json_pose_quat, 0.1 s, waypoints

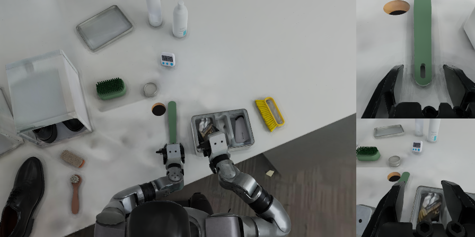R 289 -129 217, 90 27 -36, 28 -96 0, 44. L 295 -18 18, 86 1 -51, 0 -100 -1, 47. Camera 34 -37 1066, 33 0 -94, -4 -100 -1
{"right": {"position": [0.289, -0.129, 0.217], "rotation": [0.083, -0.815, -0.117, -0.562], "gripper": 0.044}, "left": {"position": [0.295, -0.018, 0.018], "rotation": [0.004, -0.870, 0.000, -0.492], "gripper": 0.047}}

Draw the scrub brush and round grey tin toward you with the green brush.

{"right": {"position": [0.290, -0.129, 0.217], "rotation": [0.085, -0.814, -0.120, -0.561], "gripper": 0.045}, "left": {"position": [0.295, -0.017, 0.007], "rotation": [0.005, -0.870, -0.001, -0.493], "gripper": 0.046}}
